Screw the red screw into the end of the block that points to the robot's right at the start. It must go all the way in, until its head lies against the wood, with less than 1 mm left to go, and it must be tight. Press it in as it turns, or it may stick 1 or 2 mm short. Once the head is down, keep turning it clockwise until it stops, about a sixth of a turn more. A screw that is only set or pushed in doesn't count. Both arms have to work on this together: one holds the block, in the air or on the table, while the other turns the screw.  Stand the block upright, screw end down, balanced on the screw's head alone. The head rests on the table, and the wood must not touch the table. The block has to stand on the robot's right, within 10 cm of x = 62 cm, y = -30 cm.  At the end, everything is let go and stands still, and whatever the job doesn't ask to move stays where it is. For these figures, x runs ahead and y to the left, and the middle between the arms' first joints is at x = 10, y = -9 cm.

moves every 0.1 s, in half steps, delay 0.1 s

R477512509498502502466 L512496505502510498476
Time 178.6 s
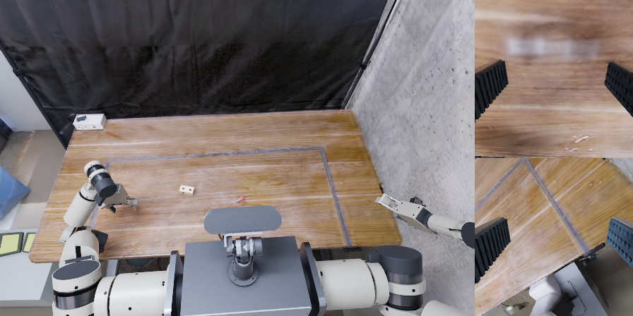C555 R614710350494582558581537455077e631653244 L382778377501600498600499508077e355740340

R455524517494506504466 L523492509502522498476
R428540526488510505474 L539484516502536496481e489462515
R408552534486510505492 L551480523504546494500e487452519
R402558534484510505500 L549478525506546496500
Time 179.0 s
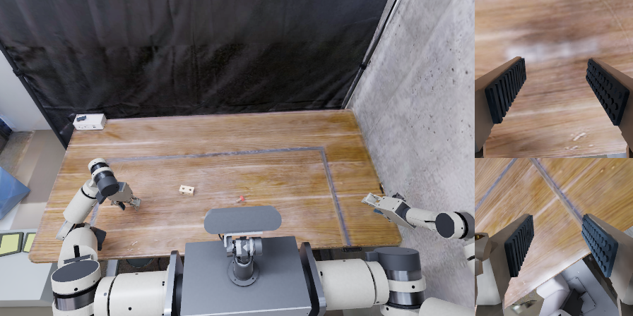C555 R602716355494584554577538449042e624645251 L389775379504600500599496487052e355736342

R400558534484512505500 L551478523506546494500
R400558536484512505500 L553478523504548494500
R402558536484512505500e417458617 L555480523504548494500e521472523
R402558536484512503500 L555478523506548494500e523474523
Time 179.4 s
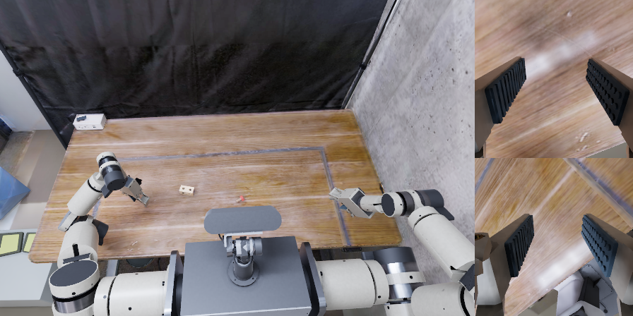C555 R577729365494590543569535436042e603631276 L401770385509600502585493448052e360730348

R400558536484512503500 L553478523506548494500
R400558536486512503500 L555480523504548494500
R400558536486512503500 L555480523504548494500
R400556536484514503500 L555484523506548492500
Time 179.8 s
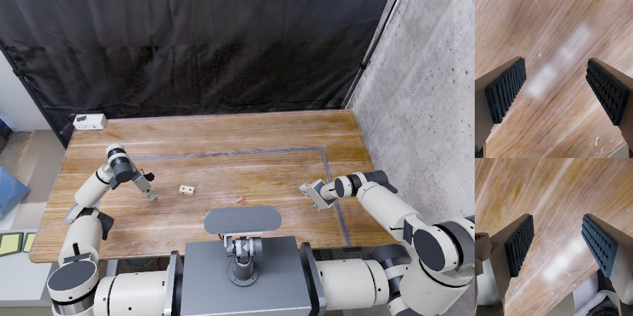C555 R558739372495594535562530428042e586630296 L411766390513599502564493423052e365725352

R400556536484514503500 L553488523506548494500e551498519
R400558536486512503500 L553496523504548494500e559504518
R400558536486512503500e437558588 L559502522504548492500
R400558536486512501500e442568591 L557508523506546494500
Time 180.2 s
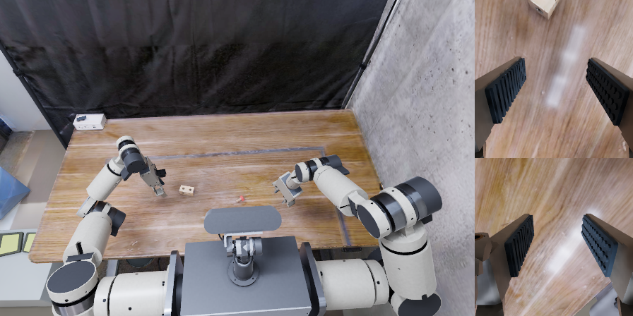C555 R533752381496597523552522417042e566642316 L425765396520598500526495404052e376724356

R398556536486512501500 L555512523506546494500
R400556538486514503500 L555516521504548494500e555498511
R400558538486514501500 L555516523504548494500e564498510
R420546527488510501500 L545512517502538496500
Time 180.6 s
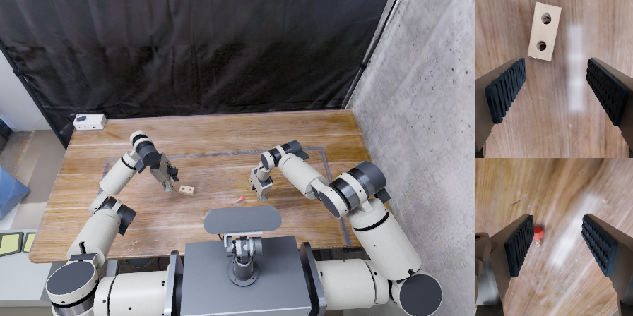C555 R514762389496599514543515411042e557657332 L435767400523597497494498400052e384722358

R441534520492506502500 L531508512502526498500
R471518510 L516504505502512498500
R492508502 L504502500e510508499
R500500500 Le508508498
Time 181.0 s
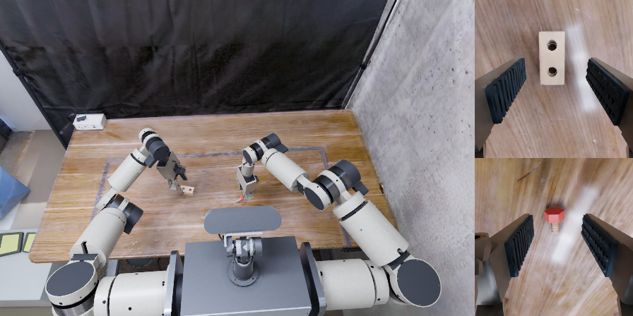C555 R504768392496599510540510409042e553673343 L440769402524597495479500402052e390721359

hold
hold
hold
R500508502 L500506502
R498514502500498500500 L500512502
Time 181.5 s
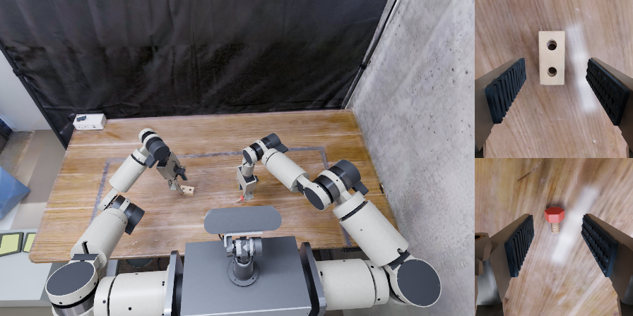C555 R504769392496599510540510409042e553673343 L440769402524597495478500402052e391722359

R498524504500496500500 L502522502500498500500
R498532506500494500500 L502530504500496500500e514530493
R498534504 L502532502e519532491
R498534504 L508532498
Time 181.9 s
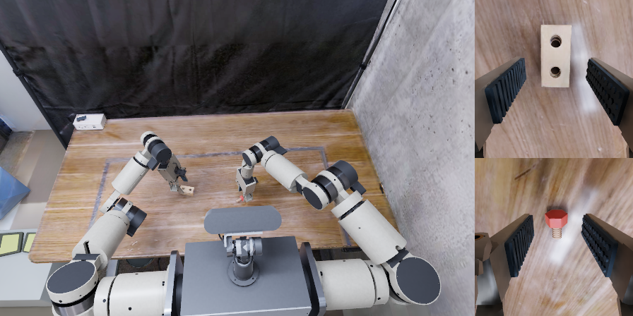C555 R503775393496599510542511410042e553677346 L440775403524597495480500402052e392726358

R498534504 L508532498
R498534502 L506532498
R498526502 L504524498
R498518500 L504518498
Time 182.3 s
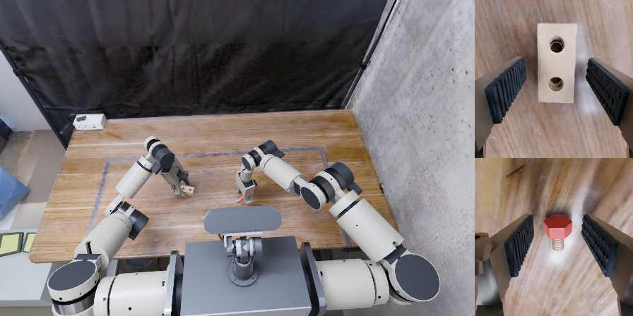C555 R503781394496599510542510410042e553681347 L442781403524597495480500402052e394730357

R500510500 L502510498e514514495
L500502500e514510497
hold
hold
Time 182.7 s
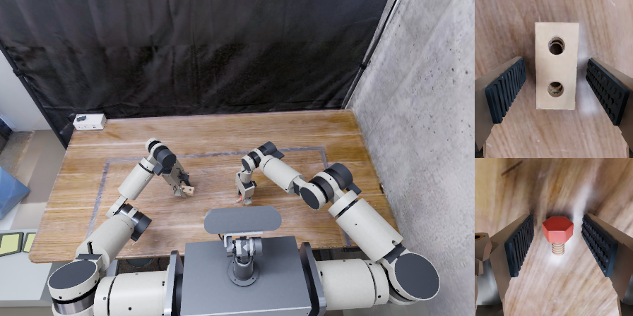C555 R503783394496599510542510410042e553682348 L442782403524597495480500402052e395732356

hold
R500500500500498500460 L500500500500500500460
R500500500500498500460 L500500500500500500460
R500500500500500500470 L500500500500500500460
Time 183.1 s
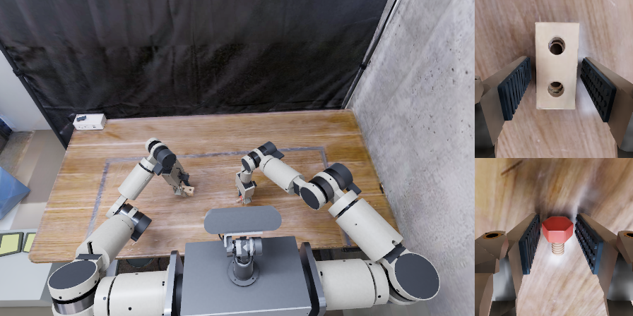C555 R503783394496599510543510410025e553682348 L442782403524597495480500402029e395732356

R500500500500500500476 L500500500500500500473
R500500500500500500476 L500500500500500500472
R500500500500500500476 L500500500500500500472
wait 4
R508484500 L510466501
R514468501500496500490 L520432501
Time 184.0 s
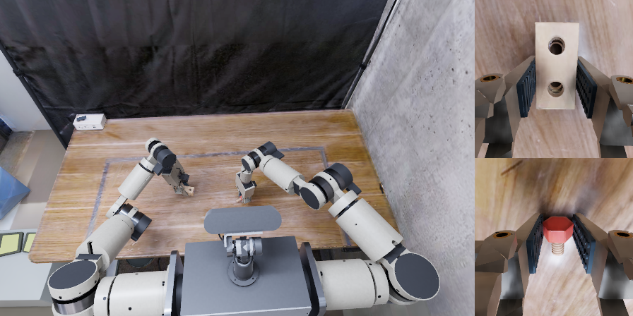C555 R504782394496599509543510410025e554679348 L443779403524597495480500402029e397730357

R524446505502492500490 L552426507493486484490
R531430510504490500490 L579434511486474469490
R534430526508478500490 L589456511484470463490
R534436538512468501490 L589474511482468459490
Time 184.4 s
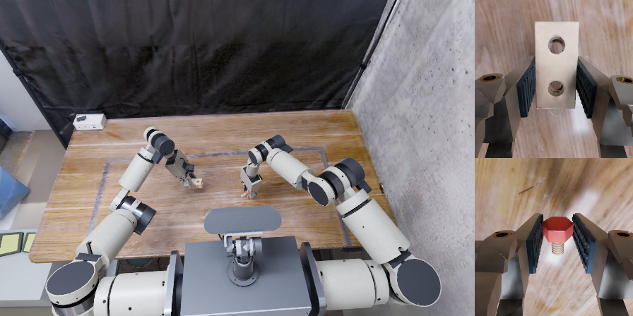C555 R509770396495599511550512414025e558670346 L455767405539592493493495400029e401724358

R533442548514464501490 L587480511481466457490
R533446554516458499490e551464517 L587482511481466457490
R533448556516456499490e555470519 L589482511480468459490
R529446554514456501490 L587482511480468459490
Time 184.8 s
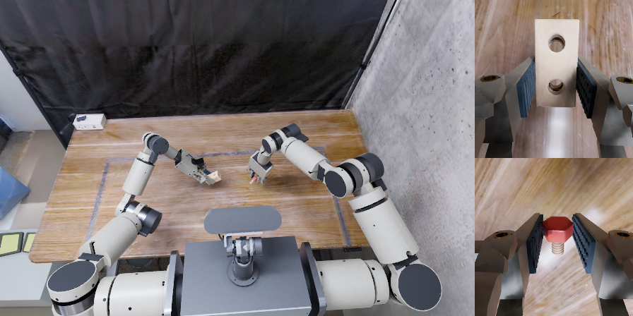C555 R516758407491598520573520435025e567661347 L475762408568573495514480403029e405731355

R529448556516456499490 L587482511481466457490
R527450558518456497490 L587482511481466457490e516574461
R521456557520456493490 L587482511481468457490e515572457
R515460557520454493490 L586486509482468459490
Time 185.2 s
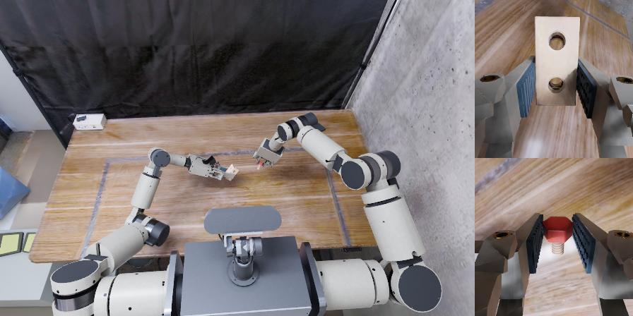C555 R522746421484594530593525472025e577657350 L496757411590543509529457415029e412746346

R513460555520454493490 L586484509480468459490
R513460555522456493490 L588484509481468457490e544558437
R509466549522458493490 L587484511481468457490e542550434
R504472540521456491490 L586488507480468459490
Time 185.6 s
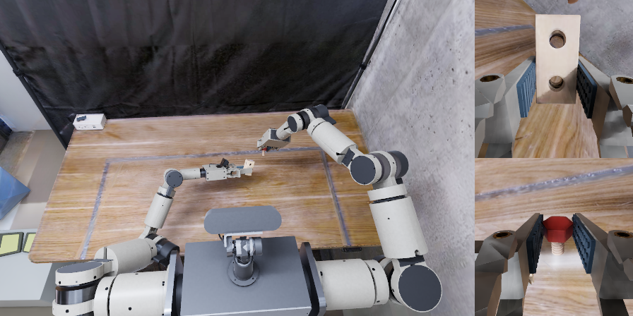C555 R525738432477589539597521509025e582656352 L515753415595515529532436430029e421758334

R494496508510476495490 L574486506482472465490
R485516479 L562488504486478471490e508520472
R491512483 L532498500493490486490e494510492
R498502496 L508506494
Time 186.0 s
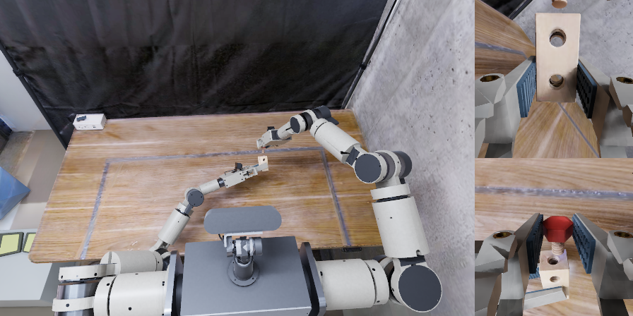C555 R523739432475588540596518520025e584655352 L527750416590500543528424442029e427763325

hold
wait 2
R498504496502492494490
R496508492503486488490
R498506494500490492490
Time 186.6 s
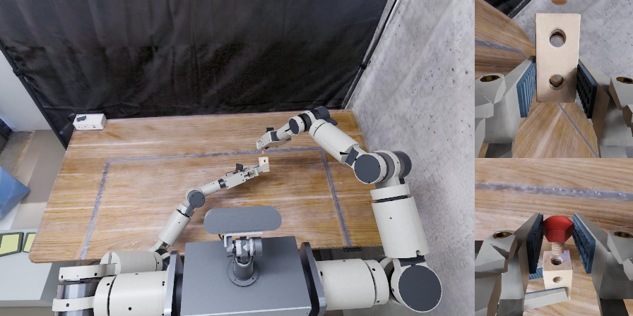C555 R523739431476588540596515524025e584655352 L527751416590500543528424442029e427763325

R498504496
R498506494
R498506494
R500504494
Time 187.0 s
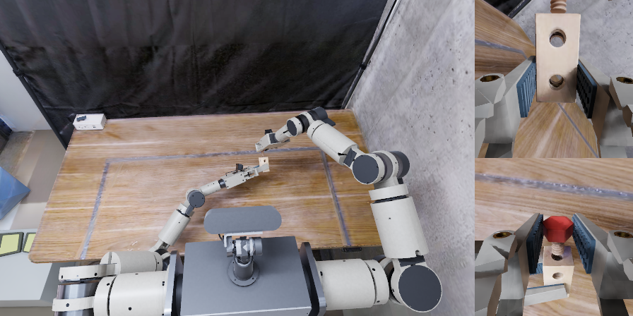C555 R522741430477589539595513527025e583655352 L527751416590500543528424442029e427763325

R500504496
R500504496
R502504496
R502502496
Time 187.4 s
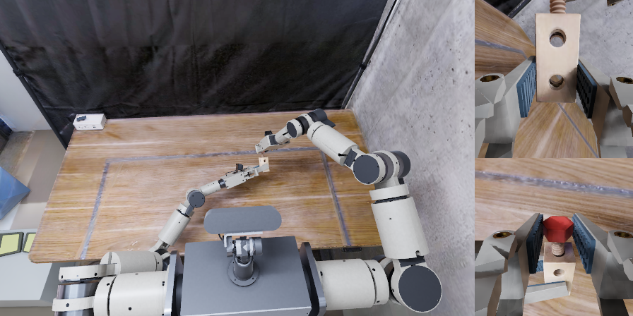C555 R523741429477589539595513527025e583655351 L527751416590500543528424442029e427763325

R500502496
hold
R500502498
R502502496
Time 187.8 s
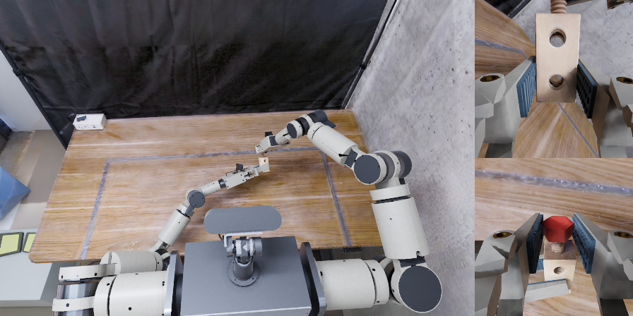C555 R523742428477589540595513527025e583654351 L527751416590500543528424442029e427763325

R502504496
hold
R500502498
R500502496
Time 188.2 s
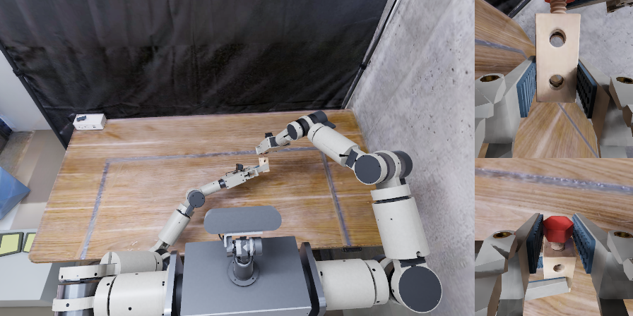C555 R523743427477589539595513527025e584654351 L527751416590500543528424442029e427763325

R500502496
R500502498
R500502498
R500502496
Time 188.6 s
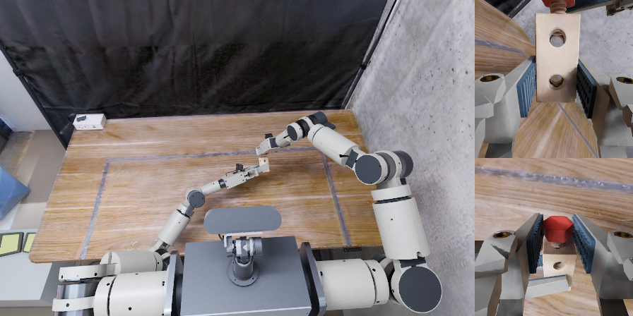C555 R523743427477589540595512527025e584654350 L527751416590500543528424442029e427763325

R500504496
R500502498
R500500498
hold
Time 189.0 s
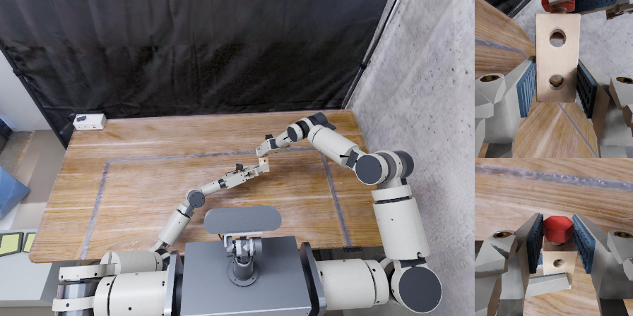C555 R523743426477589540595512527025e584653350 L527751416590500543528424442029e427763325

hold
hold
R500500500500500500517
R500500500500500500517
R500500500500500500514
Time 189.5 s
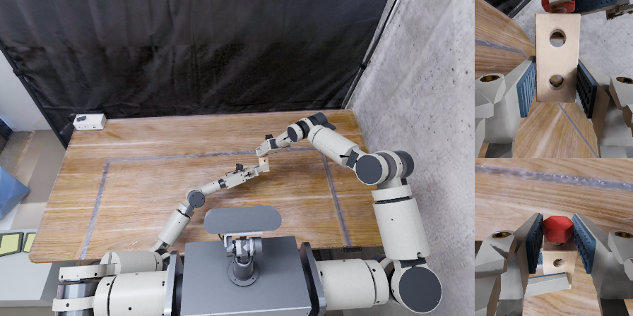C555 R523743426477589540595512527037e584653350 L527751416590500543528424442029e427763325

hold
hold
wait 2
R507486490500498502500 L500500500506500502490
R511470481 L500500500514500507490
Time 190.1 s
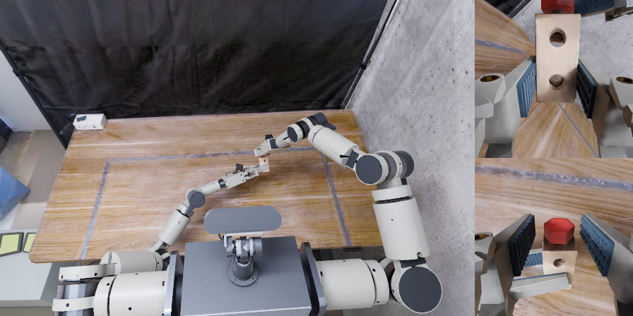C555 R523743426477589539595513527040e585652350 L527751416590500543528424441029e426763326

R513460477502488500500 L500500500525500512490e460502524
R514458473504480498500 L500500500535500516490e448502531
R513470479510466493500 L498504500543500523490
R511484485515452487500 L500500500545500523490
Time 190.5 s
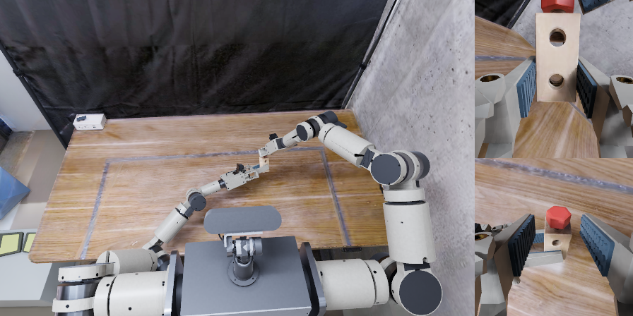C555 R526735420473588539590509543040e593647346 L527750416590500543536446424029e418763330

R509490483515446483500 L500500500547500523490e458490530
R509492481517442483500 L500502500551500525490e456488533
R511494481519438483500 L500504498553502525490
R511496481521436481500 L500500500551500525490
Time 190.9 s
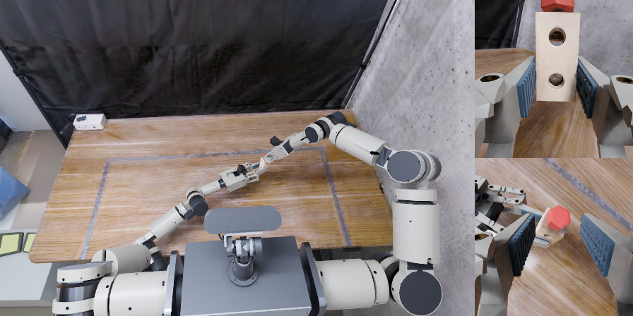C555 R528733417468587537567493574040e601645347 L527750416590500543542480411029e412762335

R511500479521438481500 L498502500551500525490e485492511
R511502479521440481500 L500500498549500523490
R509504483523442483500 L500500502545500523490
R507506484521446485500 L500500500543500521490
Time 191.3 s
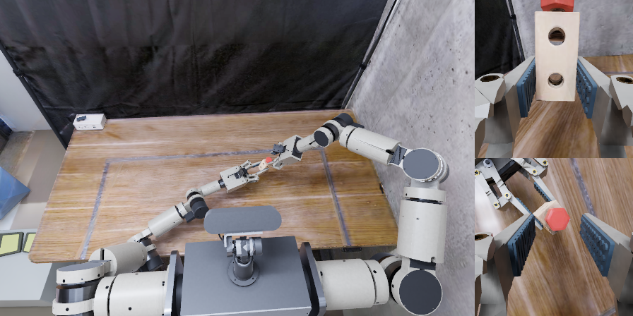C555 R531733412463586536523471593040e610646348 L527750416590500543542522412029e408760338

R507508484519454485500 L500502500539500518490
R507508486517458487500 L500502500533500516490
R504504494508476494500 L500500500517500509490
hold
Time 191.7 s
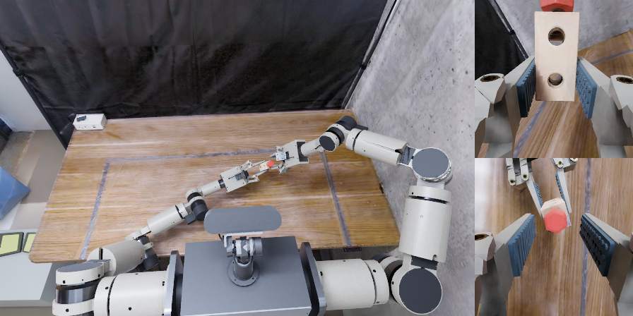C555 R532735409460585534489459590040e616648349 L527751416590500543537549421029e406758340

hold
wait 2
R498506502504496498494
R496512504506490496494
R494518504506486494500
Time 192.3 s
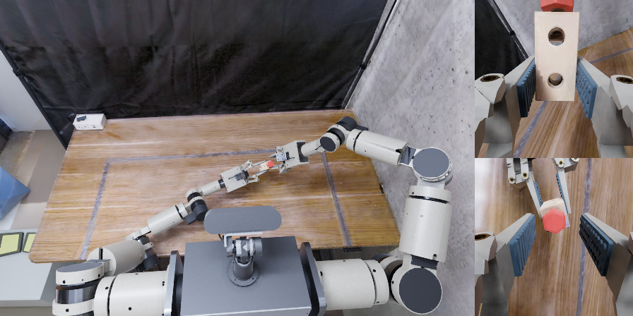C555 R532736410460585535486457589037e617649350 L527751416590500543537550422029e406758340

R492520506508484492500
R494518506508484494500
R496516506506486496500
R498510502504494496500
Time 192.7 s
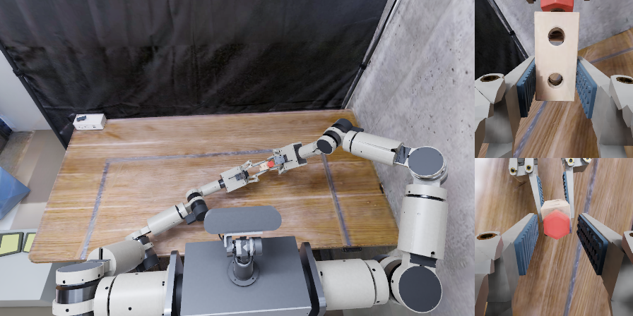C555 R530739411459584535473452584035e616651352 L527751416590500543537550422029e406758340

hold
hold
hold
hold
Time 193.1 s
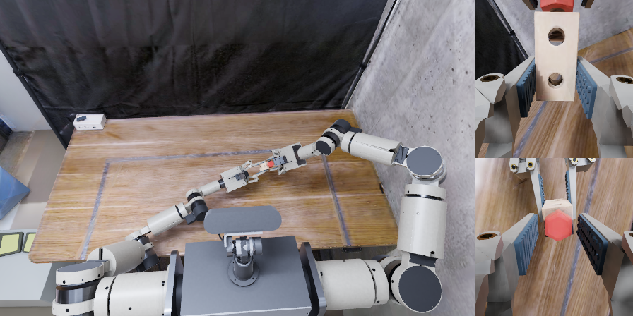C555 R530740411460584536472452583035e615651353 L527751416590500543537550422029e406758340

R500500500500500500466
R500500500500500500466
R500500500500500500477
R500500500500500500479
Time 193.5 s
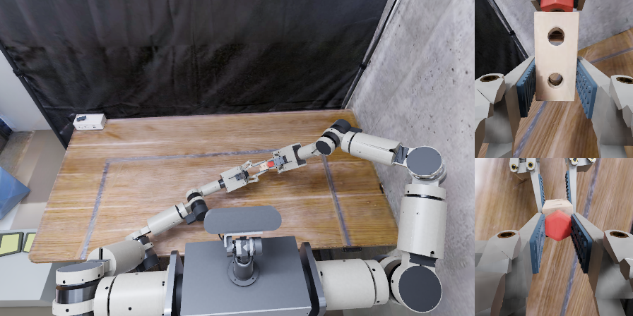C555 R530740411460584536472452583022e615651352 L527751416590500543537550422029e406758340

R500500500500500500479
R500500500500500500479
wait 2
R500500500483534515490
R500500500468566528490
R500500500466572530490
R500500500464574530490
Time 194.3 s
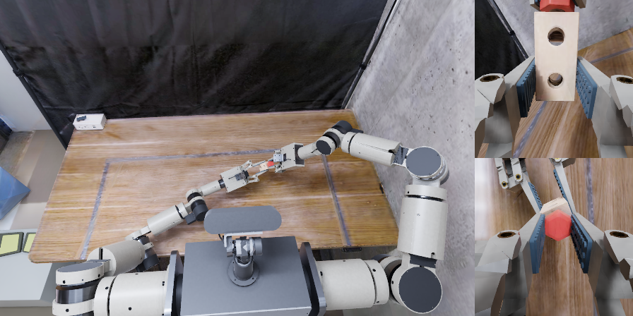C555 R530740411459584535515468594022e614650351 L527751416590500543537550422029e406758340

R502500500481540517490
R502500500498508504490
hold
hold
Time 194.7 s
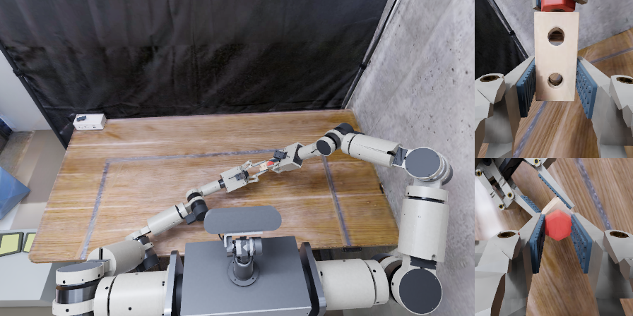C555 R530740411459584536533477592022e612648350 L527751416590500543537550422029e406758340

hold
R498502502496508504490
R498504502492516506490
R498504502490520507490
R498504502489522509490
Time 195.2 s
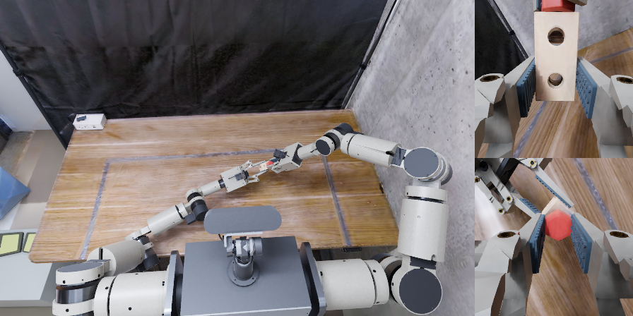C555 R530741411460584535544484589022e611648349 L527751416590500543537550422029e406758340

R500502502481540517490
R500500500475556523490
R500500500479544519490
R500500500485528513490
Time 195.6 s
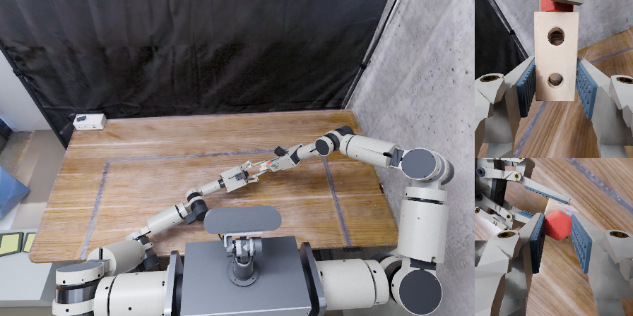C555 R530741412460584535568502573022e609647348 L527751416590500543537550422029e406758340

R500502500487526511490
R500502500487528511490
R500500500487526509490
R500500500487526509490
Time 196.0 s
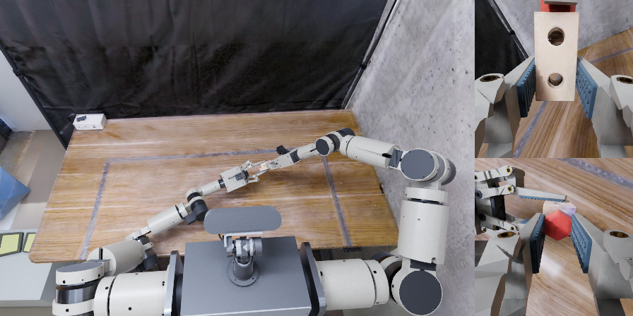C555 R530741412460584535583517554022e608646347 L527751416590500543537550422029e406758340

R500500500477548521490
R500500500468570530490
R500502500466574530490
R498502502466572530490
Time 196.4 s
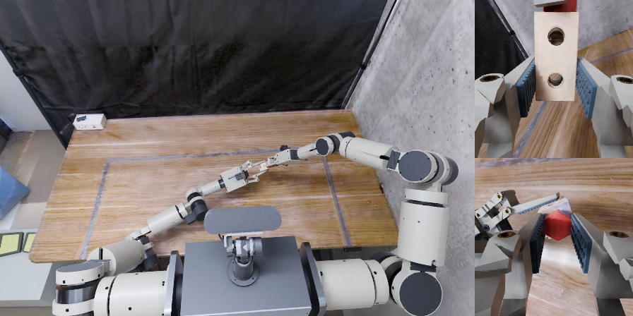C555 R530741412459584535591538514022e606645345 L527751416590500543537550422029e406758340

R500502502475552521490
R500500500485532513490
R500500500487526511490
R500500500487526511490
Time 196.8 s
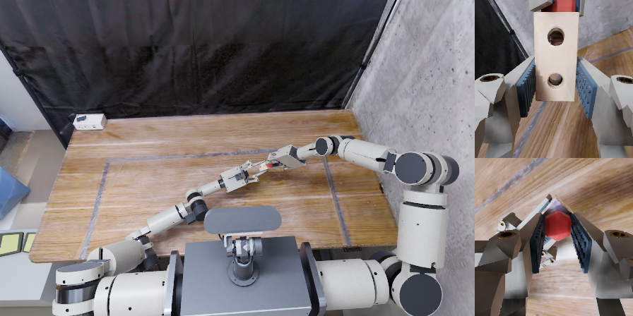C555 R530742412460584535581551471022e602643343 L527751416590500543537550422029e406758340

R500500500487528511490
R500500500487528511490
R500500500477548521490
R500500500500500500490
